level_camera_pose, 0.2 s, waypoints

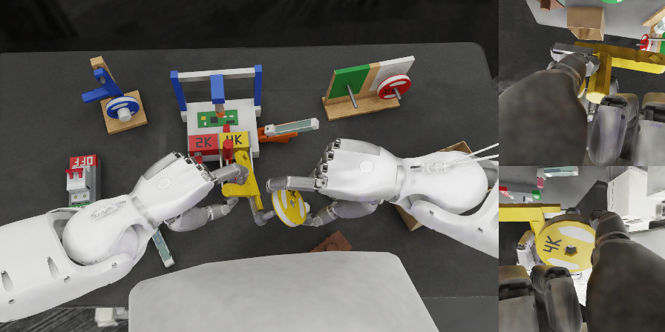R 68 624 190, -68 73 -4, 66 58 -48, 65, tips -47 -56 203, -46 -135 201, -16 -72 106, 1 -77 95, 21 -84 84. L -19 644 214, 69 69 23, 28 -54 79, 17, tips -42 82 195, -41 109 195, -17 71 106, 1 78 96, 18 81 87. Camera 840, 0 93 37, 100 0 0
R517656297432573496566558452065t500500500i500500500m500500500r500500500l500500500 L495661303569569523528446579017t500500500i500500500m500500500r500500500l500500500

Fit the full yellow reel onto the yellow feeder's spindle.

R516657297434575497568559457052t500501500 L495661304569569523528446579000
